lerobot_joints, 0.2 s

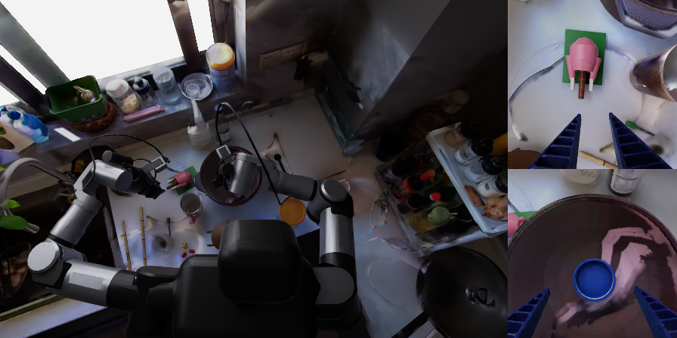R joints -75 -24 57 -93 -50 84 -41, 424 64 127, 37 23 -90, 50 -87 -2, 102. L joints -24 81 -19 -103 92 70 119, 368 325 125, 18 -33 -93, -78 -63 7, 36. Camera 31 -7 1263, 34 -1 -94, 0 -100 2
{"right_j1.pos": -74.8, "right_j2.pos": -23.5, "right_j3.pos": 57.5, "right_j4.pos": -93.1, "right_j5.pos": -50.2, "right_j6.pos": 83.8, "right_j7.pos": -40.9, "right_grip.pos": 99, "left_j1.pos": -23.6, "left_j2.pos": 80.7, "left_j3.pos": -19.4, "left_j4.pos": -102.7, "left_j5.pos": 92.2, "left_j6.pos": 69.6, "left_j7.pos": 119.2, "left_grip.pos": 35}

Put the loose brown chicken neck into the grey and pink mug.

{"right_j1.pos": -74.8, "right_j2.pos": -23.5, "right_j3.pos": 57.5, "right_j4.pos": -93.2, "right_j5.pos": -50.2, "right_j6.pos": 83.9, "right_j7.pos": -40.9, "right_grip.pos": 100, "left_j1.pos": -25.7, "left_j2.pos": 75.9, "left_j3.pos": -23.6, "left_j4.pos": -96.5, "left_j5.pos": 87.2, "left_j6.pos": 68.7, "left_j7.pos": 128.3, "left_grip.pos": 30}
